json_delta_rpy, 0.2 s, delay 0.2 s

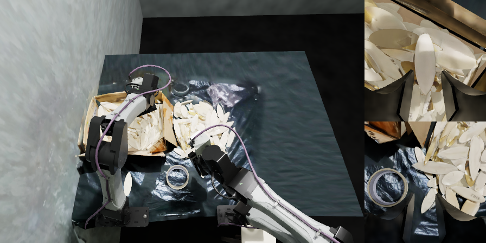R 191 -58 135, 63 48 -61, 61 -79 0, 32. L 448 175 53, 45 32 -83, 45 -89 -10, 41. Camera -48 -10 918, 45 1 -89, -1 -100 -1

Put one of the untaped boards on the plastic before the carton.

{"right": {"position": {"x": 0.0, "y": -0.3, "z": -1.0}, "grip": 0.37}, "left": {"grip": 0.48}}
